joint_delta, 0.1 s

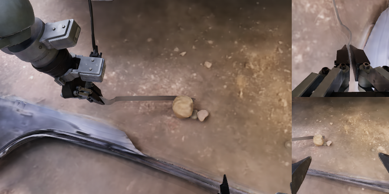R joints -87 53 11 116 36 -21 20, 412 -199 229, 79 15 -60, 19 -98 0, 100. L joints 20 -70 28 -37 2 8 57, 528 120 48, 2 -46 -89, -98 -19 8, 5. Camera 262 -69 765, 39 13 -91, 31 -95 0

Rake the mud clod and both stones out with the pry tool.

R500500500500500500500501 L494508499496499499507495
